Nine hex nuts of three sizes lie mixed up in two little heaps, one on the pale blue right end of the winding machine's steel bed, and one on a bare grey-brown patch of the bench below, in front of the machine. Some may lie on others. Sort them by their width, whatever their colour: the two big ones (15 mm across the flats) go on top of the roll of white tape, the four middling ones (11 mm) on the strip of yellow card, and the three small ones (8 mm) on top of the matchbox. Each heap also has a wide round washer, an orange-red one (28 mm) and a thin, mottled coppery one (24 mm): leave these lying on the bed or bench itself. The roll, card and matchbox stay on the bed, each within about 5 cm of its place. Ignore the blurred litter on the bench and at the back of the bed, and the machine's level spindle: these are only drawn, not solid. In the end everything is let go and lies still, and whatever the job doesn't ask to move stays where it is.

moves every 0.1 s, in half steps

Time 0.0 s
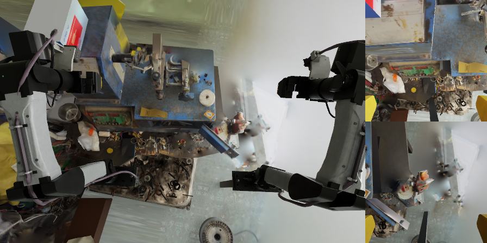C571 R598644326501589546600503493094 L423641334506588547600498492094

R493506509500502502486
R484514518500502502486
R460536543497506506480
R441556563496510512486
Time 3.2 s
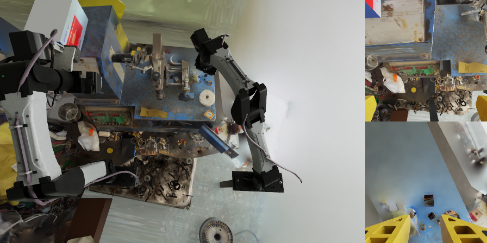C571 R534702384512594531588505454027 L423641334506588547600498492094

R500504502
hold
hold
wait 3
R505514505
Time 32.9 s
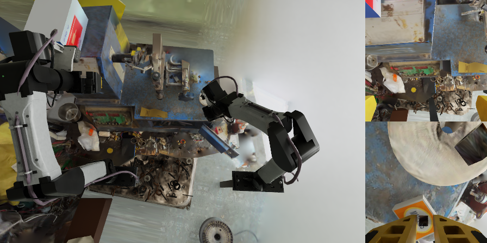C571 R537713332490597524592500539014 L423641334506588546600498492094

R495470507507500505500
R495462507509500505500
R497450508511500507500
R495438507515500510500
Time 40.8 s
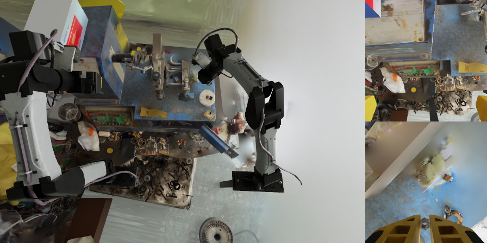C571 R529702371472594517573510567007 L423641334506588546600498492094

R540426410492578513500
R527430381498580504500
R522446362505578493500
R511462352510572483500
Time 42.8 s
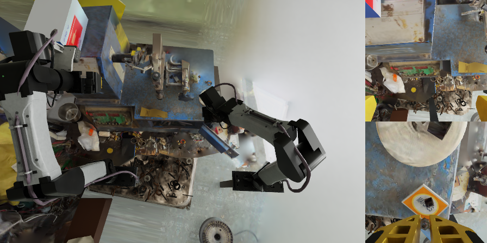C571 R536709329495594533600502508007 L423641334506588546600498492094

R506504501
R504502501
hold
hold
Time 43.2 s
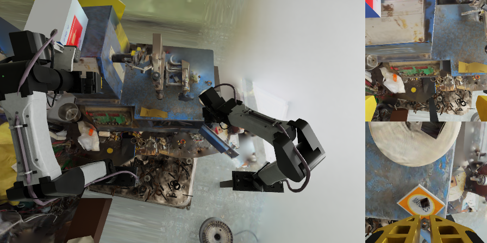C571 R537709329497594534600500507007 L423641334506588546600498492094

hold
hold
R498504500
R498510500498500500500
R498514498496500498500
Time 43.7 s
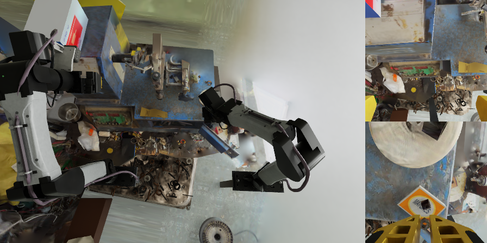C571 R537710329498594534600500507007 L423641334506588546600498492094

R498518498
R498512500
R500506500498500500500
R502504498
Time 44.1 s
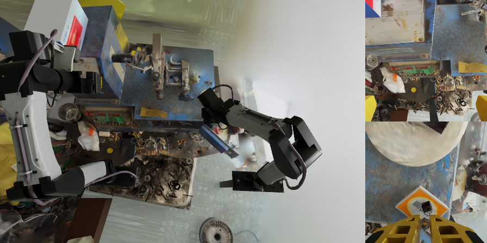C571 R536712329498595532600499507007 L423641334506588546600498492094

R500504500
hold
hold
hold
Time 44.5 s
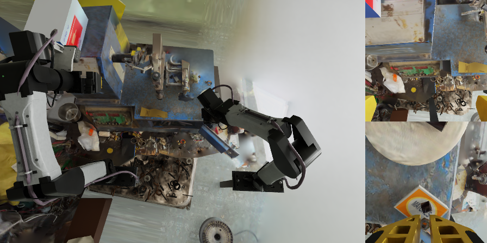C571 R537713329499595532600499507007 L423641334506588546600498492094

hold
R500500500498500500514
R500498500500500500508
hold
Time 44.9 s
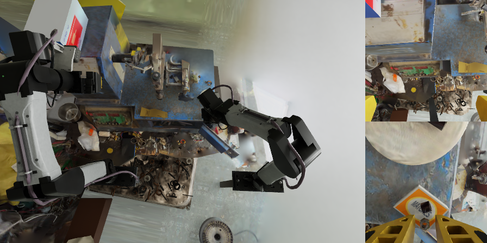C571 R537713329499595532600499507016 L423641334506588546600498492094

hold
hold
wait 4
R498490504
R498482504503500504500
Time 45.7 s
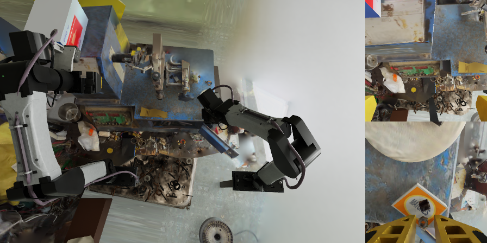C571 R537713328500595531600498507015 L423641334506588546600498492094

R495472507507500507500
R493462509509500507500
R495452507511500509500
R495446507513500510500
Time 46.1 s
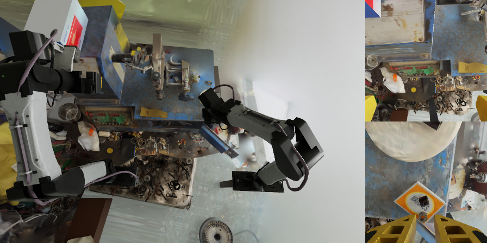C571 R537710328498594533600499507015 L423641334506588546600498492094

R495436511511498509500
R494432515509498507500
R485420555515488510510
R478408592522476515510
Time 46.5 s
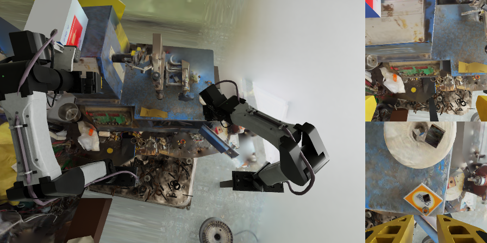C571 R536702332495593536600502509022 L423641334506588546600498492094

R481418631528462518506
R487442652528452516500
R486486659525444511500
R482516655523440509500
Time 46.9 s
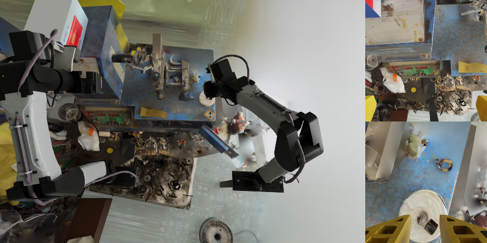C571 R535694358480585549596508526025 L423641334506588546600498492094

R464536643522446505500
R449542633524452503500
R447544600520462503500
R458546573514472502500
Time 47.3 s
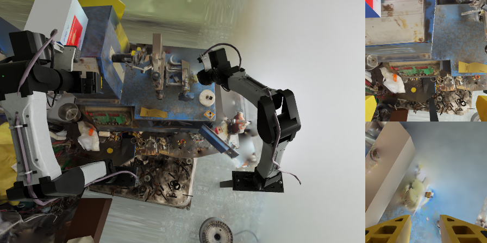C571 R528703377469580552589505545025 L423641334506588546600498492094

R476538545510482501500
R485528534508488501500
R491518521506492501500
R493510519506494503500
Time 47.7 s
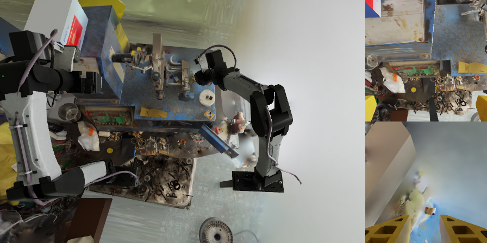C571 R526709381468579552587504549025 L423641334506588546600498492094

R494506515506494503500
R496506514504496502500
R497508510
R499508508
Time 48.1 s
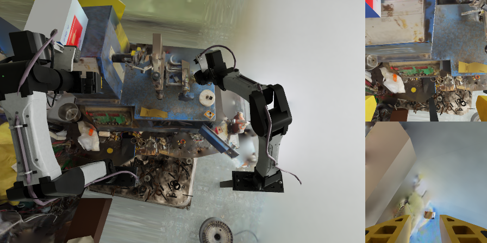C571 R526709382467578553587503549025 L423641334506588546600498492094

R497506508
R497504508
R499506508
R499504508
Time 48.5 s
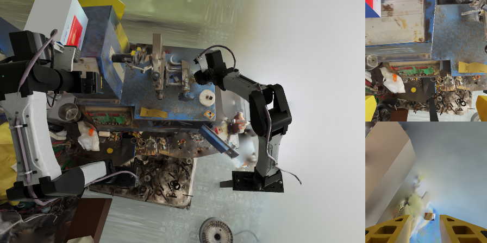C571 R526710382467578553587503549025 L423641334506588546600498492094

R499504506
R499500506
R501496506
R501494506
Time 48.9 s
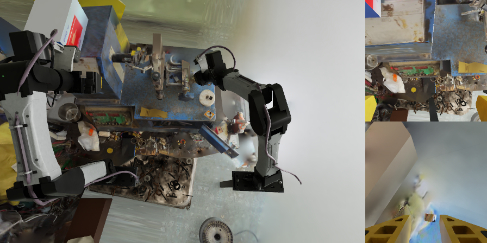C571 R526710382466578552586504550025 L423641334506588546600498492094

R501494506
R499496504
hold
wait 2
R502510502498504500500
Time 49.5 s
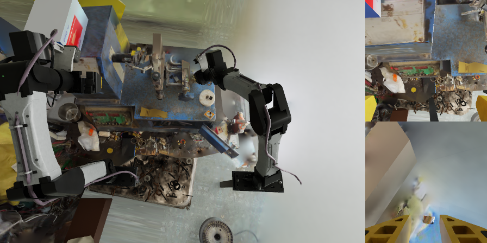C571 R526710383466578553586504550025 L423641334506588546600498492094

R505518505496508501500
R506522503496506499500
R506520501496506499500
R504512501498506500500
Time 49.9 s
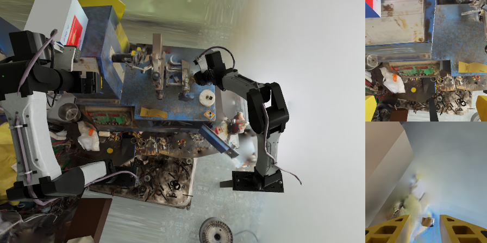C571 R526713383466579552586504550025 L423641334506588546600498492094

R504508502498506500500
R504508501498506500500
R504508501498506500500
R504504501498506500500
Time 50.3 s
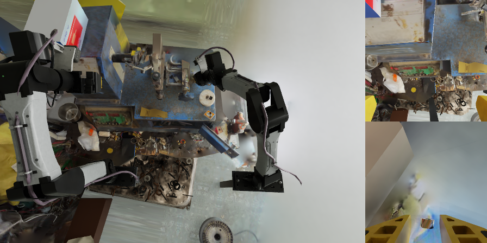C571 R526714383466579552586504550025 L423641334506588546600498492094

R504504501498506502500
R504502501498506502500
R504502501498506500500
R504502501
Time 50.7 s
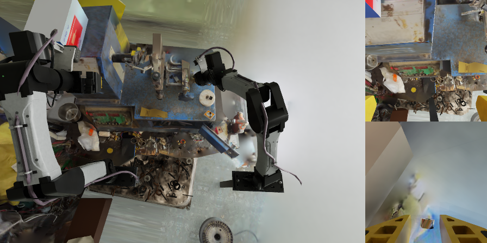C571 R526714383466579552587505549025 L423641334506588546600498492094

R504502501
hold
R502500500500502500495
R502500500500500500495
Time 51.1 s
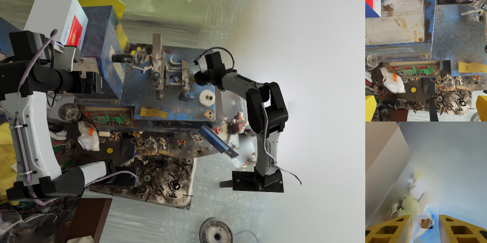C571 R526714383467579552588506548022 L423641334506588546600498492094

R502500500500500500491
R502500500500500498491
R502500500500500498492
R500500500500500500495
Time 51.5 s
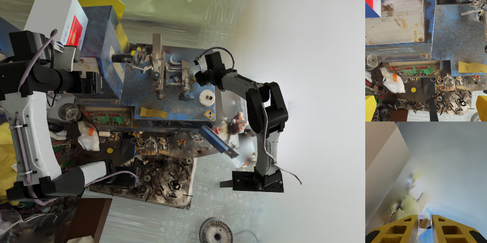C571 R526714383467579552588505548011 L423641334506588546600498492094

hold
hold
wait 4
R500492500502500500495
R500482500504500501495
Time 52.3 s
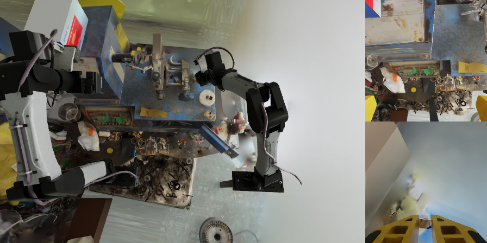C571 R526714383467579552588505548010 L423641334506588546600498492094

R500464500506500503495
R500446500508500503506
R500428482513496506500
R502408466519494508500
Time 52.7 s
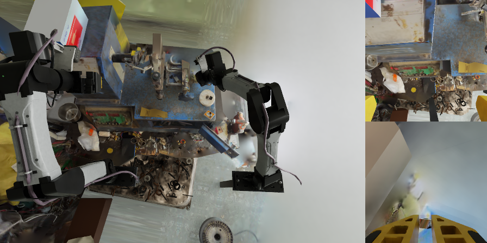C571 R526712382467578553588505548010 L423641334506588546600498492094

R502400420530486514500
R501404381540478519500
R494424340541470523500
R487444321541468523500
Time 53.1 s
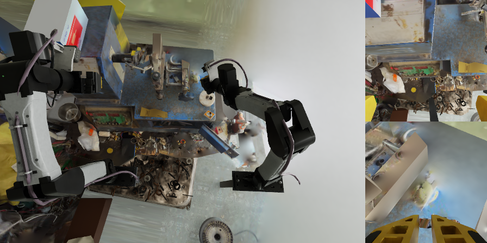C571 R530697367455558568585503553010 L423641334506588546600498492094

R462468312536468521500
R444486309532472518500
R421502329523482511500
R412516350514496504500
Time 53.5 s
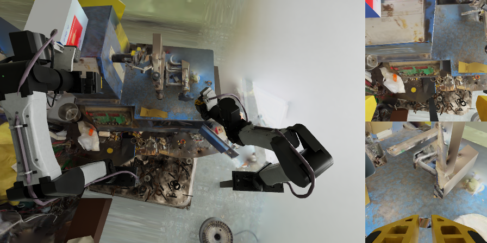C571 R517694338438539569574499567010 L423641334506588546600498492094

R396520398501514494500
R389522435493528489500
R377524484482538484500
R367508517478542485500
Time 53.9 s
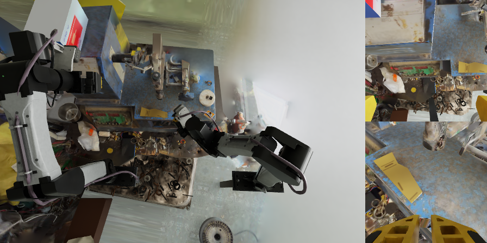C571 R494702325447553566576495565009 L423641334506588546600498492094

R368494541473542490500
R369490548470536496500
R377498547470530500506
R382506541467522502500
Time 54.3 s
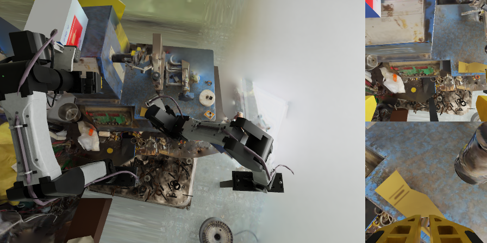C571 R474704334466571562585496552005 L423641334506588546600498492094

R402514528471516504506
R415518517477510507506
R441522506481506508500
R457526503485502506506
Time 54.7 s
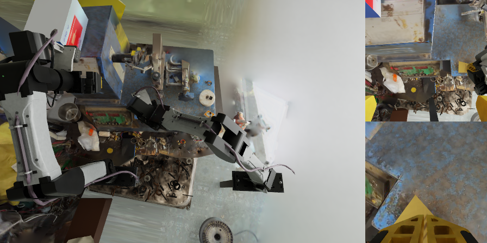C571 R461708338470578555588501547000 L423641334506588546600498492094

R500500500500500500500
R500500500500500500506
R502498498
R502496498
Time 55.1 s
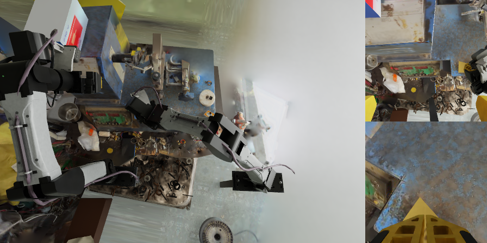C571 R460710338469578554588502547000 L423641334506588546600498492094

R502494498
R513494496502506498524
R525492495506512499524
R539490493508520497513
R550486488510526497500
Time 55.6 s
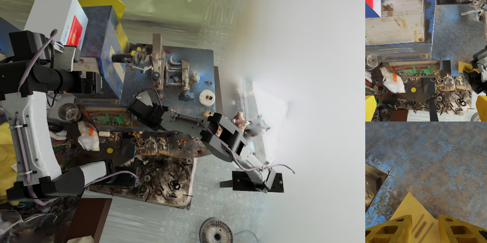C571 R464713338475579556591499542023 L423641334506588546600498492094

R543468491514526500500
R533452494514522504500
R521452493513516506500
R516456488512512504500
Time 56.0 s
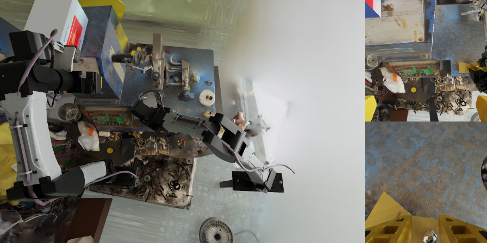C571 R470713339482577561595497532023 L423641334506588546600498492094

R512462485510508503500
R508462485508506503500
R506464487508504503500
R504462486507502505500
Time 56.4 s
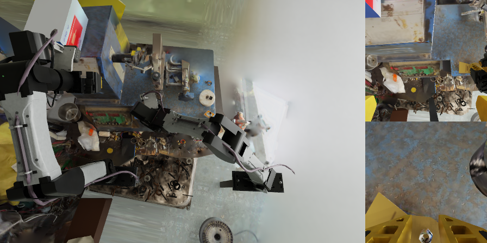C571 R471712339484576563596496529023 L423641334506588546600498492094

R502464486505500505500
R500464486505500505500
R497466490505500505500
R499478494
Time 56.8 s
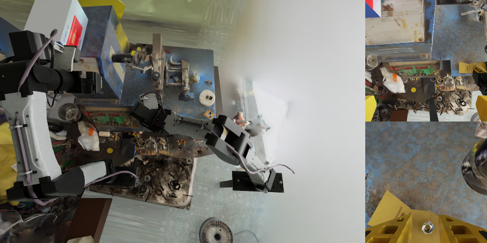C571 R470708338483575564596497529023 L423641334506588546600498492094

R502494498
R504506501
R502508500
R500504500
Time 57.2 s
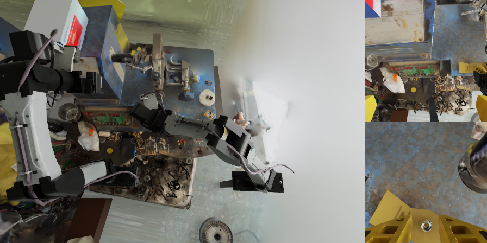C571 R471707337483574565596497529023 L423641334506588546600498492094

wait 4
R502508498499508504500
R505512495499518506500
R505524493499520506500
R503536490498518504500
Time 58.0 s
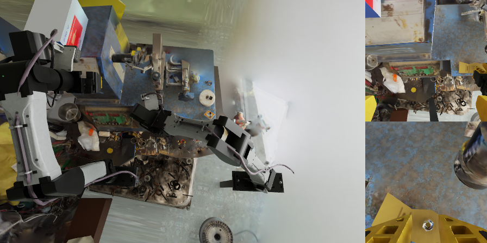C571 R471707337484573566598501522023 L423641334506588546600498492094

R505542493498512500500
R506548497497508496500
R506552497497504492500
R507554495495502489500
